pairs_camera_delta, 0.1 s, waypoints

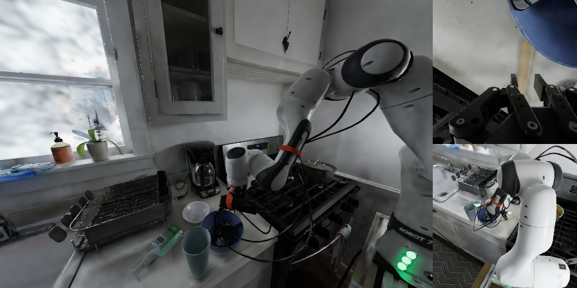R 110 332 602, 11 88 46, -96 -3 29, 31. Camera 495, -3 -97 -22

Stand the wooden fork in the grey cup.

position x=-1 y=+17 z=+2 rotation rx=-0.6 ry=-0.3 rz=+0.4 grip=+1
